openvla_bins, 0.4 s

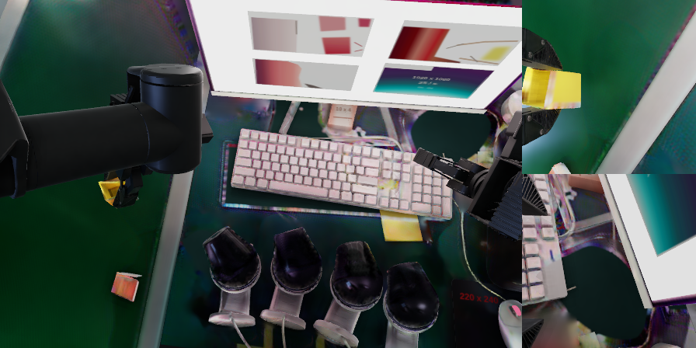R 346 -18 859, -9 -25 96, 92 36 18, 107. L -263 30 823, -41 50 76, 42 85 -32, 44. Camera 839, 0 -37 -93

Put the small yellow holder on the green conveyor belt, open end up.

128 128 128 128 128 128 255 123 143 151 120 123 134 73
